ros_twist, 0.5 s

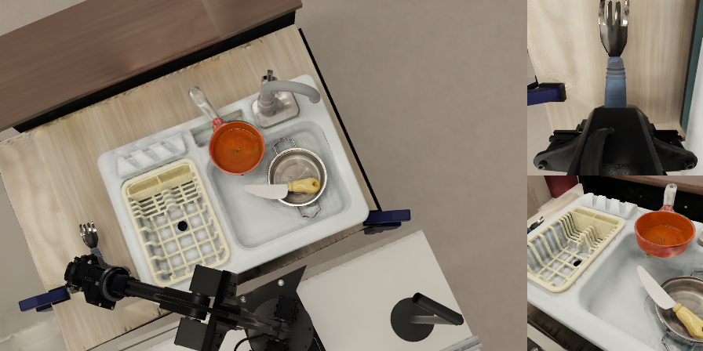R 193 235 53, 0 2 -100, -9 -100 -2, 23. Camera 30 12 1444, 15 -7 -99, -41 -91 0

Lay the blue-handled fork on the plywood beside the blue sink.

twist: {linear: {x: 0.000, y: 0.000, z: -0.038}, angular: {x: 0.00, y: 0.00, z: 0.00}}
gripper: {position: 0.000}
